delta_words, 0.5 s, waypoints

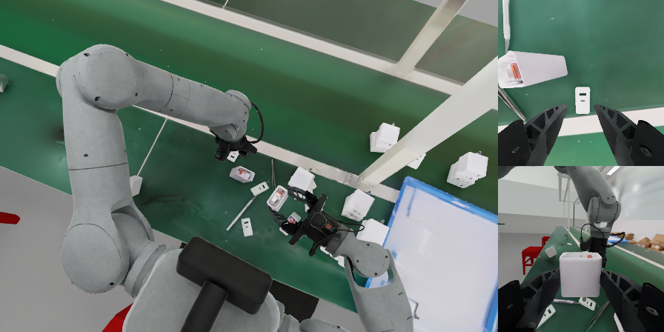R 79 843 170, -79 14 60, 60 -4 80, 55. L -43 978 356, 1 100 0, -87 1 49, 43. Camera 1014, 0 95 30, 100 0 0

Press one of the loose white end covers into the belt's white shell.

R right 0 tipaway 0 close 40 L left 3 down 13 away 2 ccw 1 tipleft 1 open 1
